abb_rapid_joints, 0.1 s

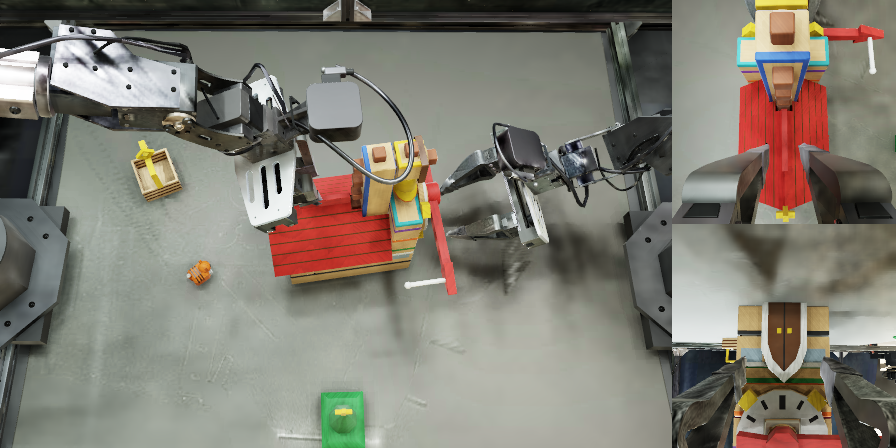R joints -35 2 66 -57 -45 21, 73 -134 65, -13 86 -49, -99 -15 -1, 54. L joints 3 -4 18 4 48 -4, 47 41 196, 7 -48 -87, -99 -14 0, 22. Camera -267 12 839, 38 0 -92, 1 -100 0
T_ROB_R: MoveAbsJ [-34.7,1.7,65.8,-57.3,-44.8,20.6], vmax, fine, tool0;
T_ROB_R: g_MoveTo 53.6;
T_ROB_L: MoveAbsJ [3.3,-4.1,18.0,4.3,48.2,-4.1], vmax, fine, tool0;
T_ROB_L: g_MoveTo 21.9;

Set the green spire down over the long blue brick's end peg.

T_ROB_R: MoveAbsJ [-37.4,-1.4,67.5,-61.2,-44.5,23.2], vmax, fine, tool0;
T_ROB_R: g_MoveTo 54.4;
T_ROB_L: MoveAbsJ [2.5,-6.7,17.5,3.9,50.8,-2.5], vmax, fine, tool0;
T_ROB_L: g_MoveTo 52.7;
